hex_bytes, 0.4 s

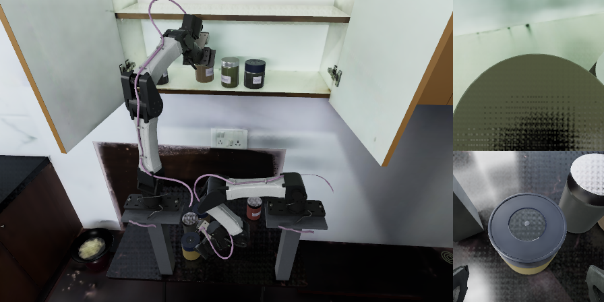R -111 1007 708, -70 61 38, 48 0 88, 89. L -95 327 1095, 23 54 81, 96 0 -28, 77. Camera 1141, 0 58 81, 100 0 0

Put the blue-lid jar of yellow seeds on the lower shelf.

7188048CB7FD7AF7F00008127FD8A7800800800975
